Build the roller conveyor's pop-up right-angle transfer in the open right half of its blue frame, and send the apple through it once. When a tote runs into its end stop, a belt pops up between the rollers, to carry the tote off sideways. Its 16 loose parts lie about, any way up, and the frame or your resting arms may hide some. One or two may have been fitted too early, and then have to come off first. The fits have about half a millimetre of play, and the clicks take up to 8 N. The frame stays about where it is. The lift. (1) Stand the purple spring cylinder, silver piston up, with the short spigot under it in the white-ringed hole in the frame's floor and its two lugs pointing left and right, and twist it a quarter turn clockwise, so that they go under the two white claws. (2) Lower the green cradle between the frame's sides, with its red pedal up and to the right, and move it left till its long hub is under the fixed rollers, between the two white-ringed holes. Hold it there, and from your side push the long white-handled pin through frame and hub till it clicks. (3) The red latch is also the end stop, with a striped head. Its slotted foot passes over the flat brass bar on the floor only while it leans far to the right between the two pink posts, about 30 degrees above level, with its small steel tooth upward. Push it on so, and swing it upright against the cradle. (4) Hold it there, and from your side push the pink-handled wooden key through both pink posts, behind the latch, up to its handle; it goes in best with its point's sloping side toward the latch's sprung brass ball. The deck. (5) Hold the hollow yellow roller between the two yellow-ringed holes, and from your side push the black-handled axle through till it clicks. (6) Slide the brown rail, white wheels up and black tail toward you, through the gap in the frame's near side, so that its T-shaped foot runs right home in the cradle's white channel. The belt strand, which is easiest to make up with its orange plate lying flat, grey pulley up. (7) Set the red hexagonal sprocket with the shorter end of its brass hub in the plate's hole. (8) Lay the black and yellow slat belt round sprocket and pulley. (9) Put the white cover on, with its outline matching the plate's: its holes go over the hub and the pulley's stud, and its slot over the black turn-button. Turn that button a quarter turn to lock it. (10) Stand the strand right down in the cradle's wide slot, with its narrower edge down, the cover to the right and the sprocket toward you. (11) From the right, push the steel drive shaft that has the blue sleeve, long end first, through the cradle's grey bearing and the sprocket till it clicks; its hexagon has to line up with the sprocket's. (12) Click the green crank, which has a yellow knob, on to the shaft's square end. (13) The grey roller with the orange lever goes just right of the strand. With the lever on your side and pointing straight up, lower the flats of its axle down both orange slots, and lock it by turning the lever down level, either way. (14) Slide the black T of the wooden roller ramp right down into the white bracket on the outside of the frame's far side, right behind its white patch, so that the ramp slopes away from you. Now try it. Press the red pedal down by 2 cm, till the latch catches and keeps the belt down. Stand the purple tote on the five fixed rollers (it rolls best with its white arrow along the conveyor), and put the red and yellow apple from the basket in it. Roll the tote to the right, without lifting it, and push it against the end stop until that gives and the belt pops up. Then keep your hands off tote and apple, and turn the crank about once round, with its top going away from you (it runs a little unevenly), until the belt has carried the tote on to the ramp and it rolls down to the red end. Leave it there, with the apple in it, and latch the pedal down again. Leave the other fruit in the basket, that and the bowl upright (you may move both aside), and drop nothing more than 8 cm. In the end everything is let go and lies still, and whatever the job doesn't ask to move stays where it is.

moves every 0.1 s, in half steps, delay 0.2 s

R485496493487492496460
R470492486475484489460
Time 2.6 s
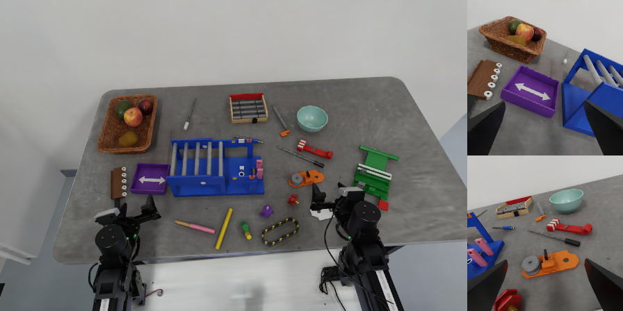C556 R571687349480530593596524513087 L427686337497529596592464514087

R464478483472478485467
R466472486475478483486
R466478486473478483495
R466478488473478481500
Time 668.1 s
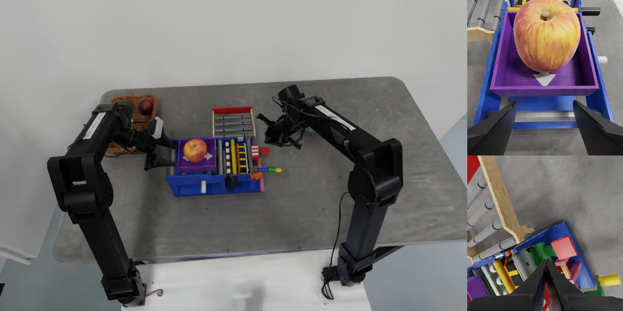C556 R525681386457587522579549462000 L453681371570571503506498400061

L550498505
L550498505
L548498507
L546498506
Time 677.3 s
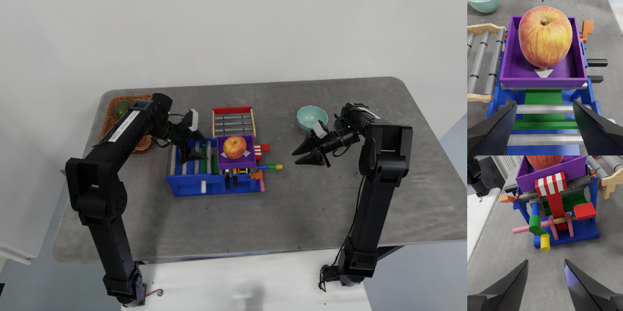C556 R550686372415549481495528596040 L479674372570572503507498400061

R473518491496500499500
R463520491
R463516493498500500500
R478508500
R484506501
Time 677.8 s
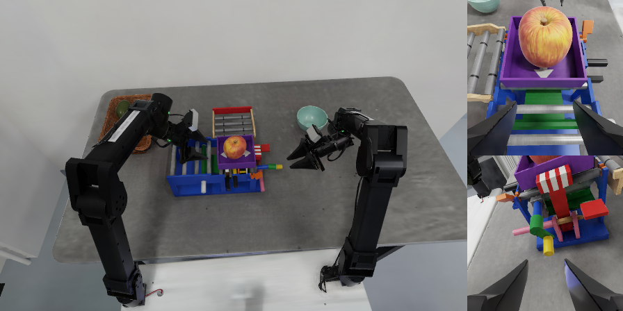C556 R545690369415548479494531595040 L479674372570572503507498400061

R482506501
R480506500
R482504501
R486504501
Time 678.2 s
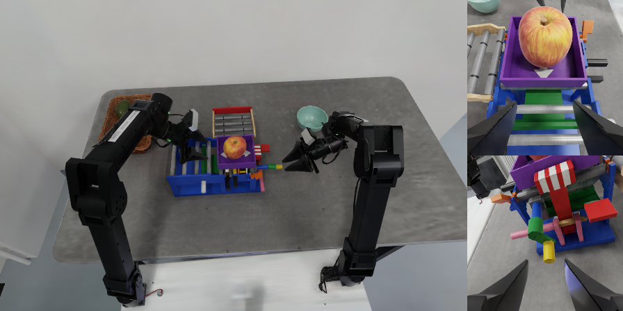C556 R541692368415548478494532595040 L479674372570572503507498400061

R487504502
R486502501
R486502501
R489500502
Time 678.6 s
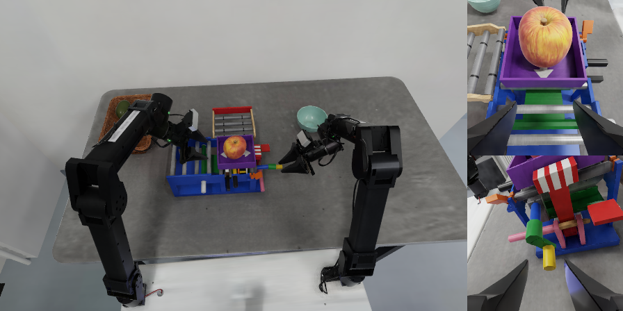C556 R539694368415548479494532595040 L479674372570572503507498400061

R495498503
R499496504
R499494504
R499494504
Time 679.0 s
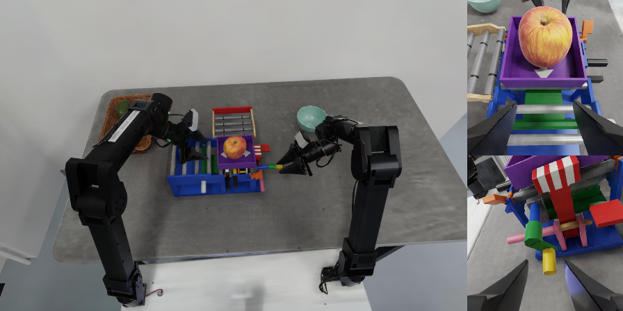C556 R537694367415548479494532595040 L479674372570572503507498400061

R497496504
R499498504
hold
hold
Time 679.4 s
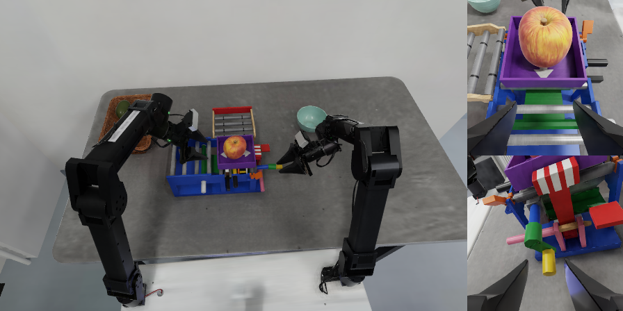C556 R537694368415548479495531595040 L479674372570572503507498400061

R500498500500500500460
R500498500500500500460
R500498500500500500475
R500500500500500500488
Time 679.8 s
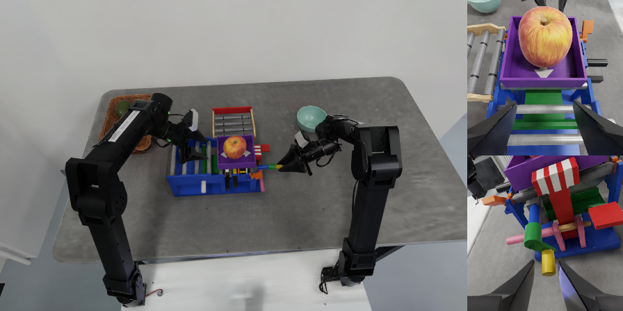C556 R537694368415548479495531595026 L479674372570572503507498400061

R500500500500500500488
R500500500500500500488
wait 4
R499502494
R500504490
R500504490
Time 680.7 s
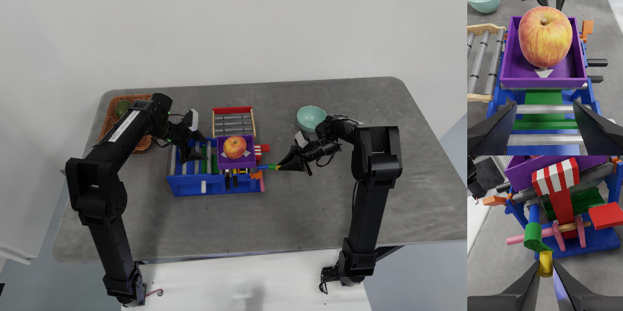C556 R537694368415548479495531595013 L479674372570572503507498400061

R500504488
R501504484
R501502486
R501500484
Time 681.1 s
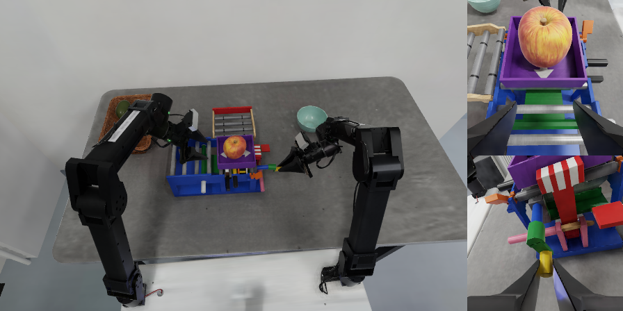C556 R537694366415548480495530595013 L479674372570572503507498400061

R502500480
R501500484
R501498486
R501496484
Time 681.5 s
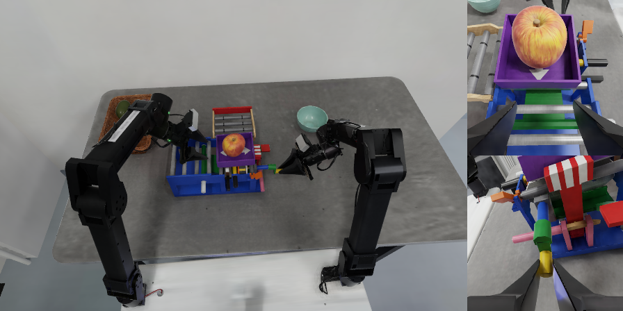C556 R537694364415548480495530595013 L479674372570572503507498400061

R501498486
R501496486
R501492484
R500494488
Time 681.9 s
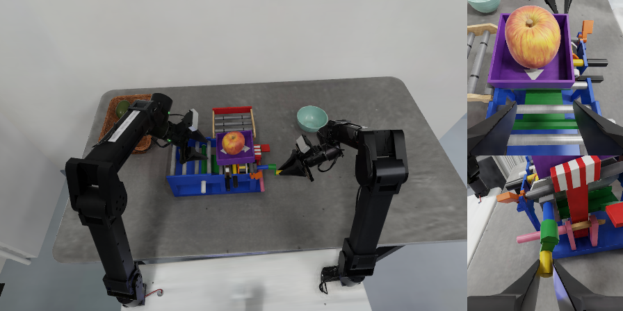C556 R537693363415548480495530595013 L479674372570572503507498400061

R500492488
R500490488
R500492490
R500492490
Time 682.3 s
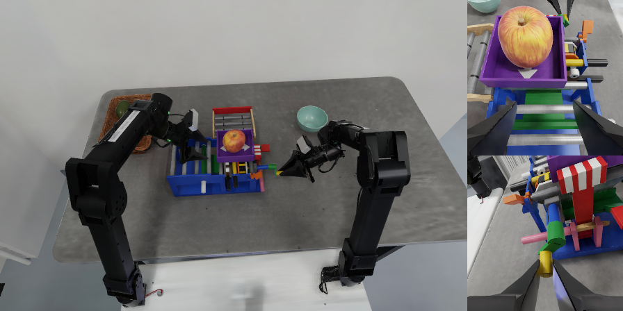C556 R538692361415548480495530595013 L479674372570572503507498400061

R500488490
R499490492
R499488492
R499486494
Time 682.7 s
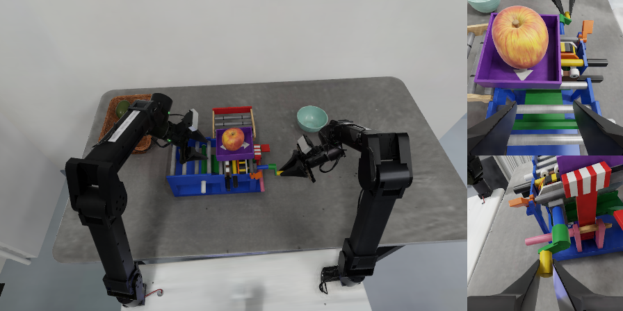C556 R538690360415549480495530595013 L479674372570572503507498400061

R499486494
R499486496
R498484498
R498486500
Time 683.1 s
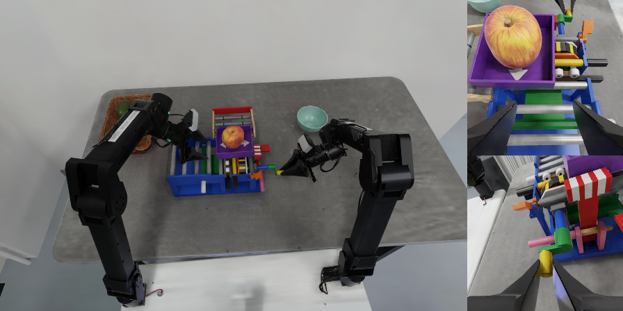C556 R538689360415549480495530595013 L479674372570572503507498400061

R498486502
R497486504
R500490502
R499490504
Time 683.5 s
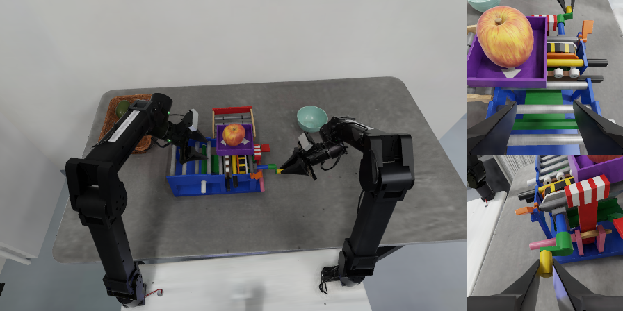C556 R538686360415548480495531595013 L479674372570572503507498400061

R499488508
R499490506
R499492508
R498490512
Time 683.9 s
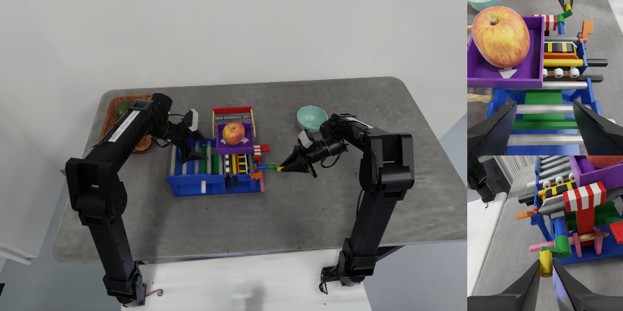C556 R538685361415549480495531595013 L479674372570572503507498400061

R498490510
R498492512
R497492516
R498494514
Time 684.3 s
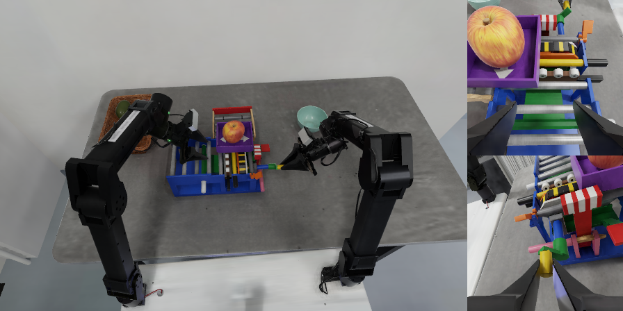C556 R538684362415549479495531595013 L479674372570572503507498400061

R497496516
R497498518
R497498516
R498500514
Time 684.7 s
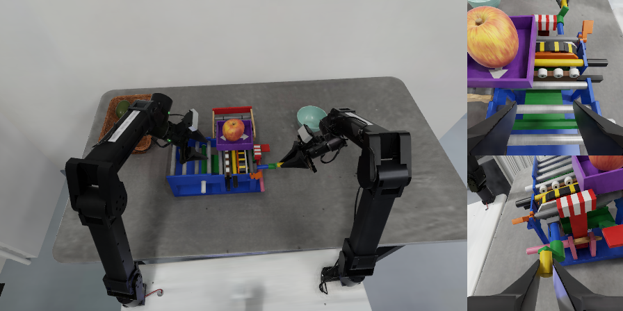C556 R537683364415549479495532595013 L479674372570572503507498400061

R499502518
R497502516
R498506514
R499508516
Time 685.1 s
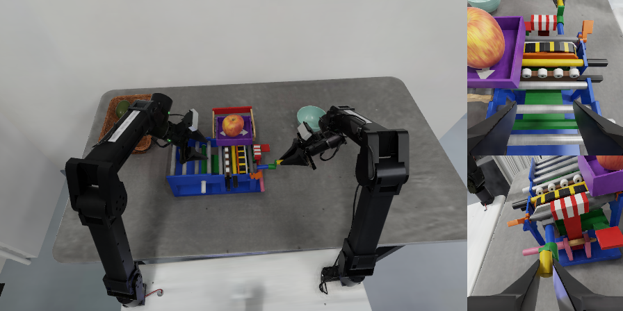C556 R537683366415549479495532595013 L479674372570572503507498400061

R499508516
R499510516
R497512516
R498512514
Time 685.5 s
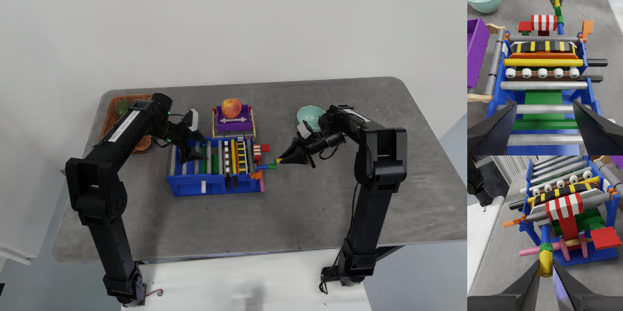C556 R537683368415548479495532595013 L479674372570572503507498400061

R498514512
R498518512
R498516510
R499518508
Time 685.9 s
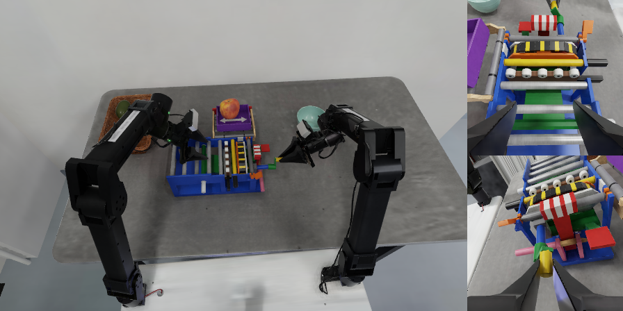C556 R537684369415548479495531595013 L479674372570572503507498400061

R499520508
R499518506
R499518504
R500520502
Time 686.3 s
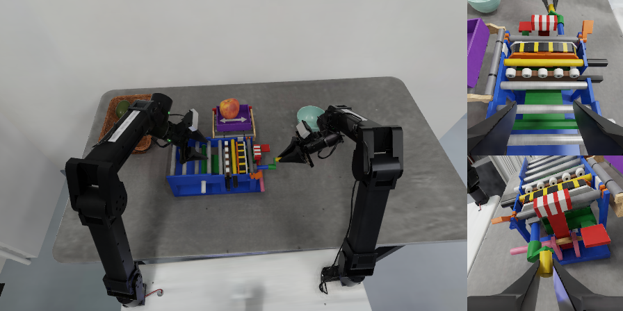C556 R537686371414548480495531595013 L479674372570572503507498400061

R500518502
R500520498
R499524496
R499522496
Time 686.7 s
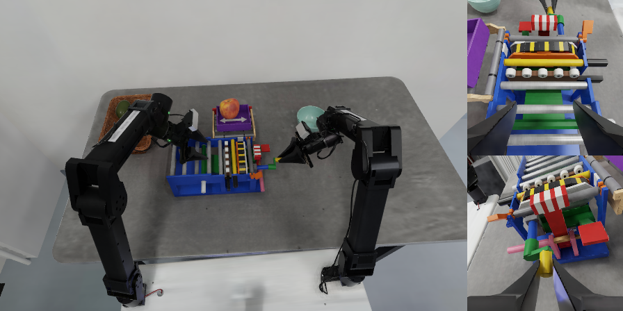C556 R537687371414548480495531595013 L479674372570572503507498400061

R499522494
R499524492
R499522492
R500522488
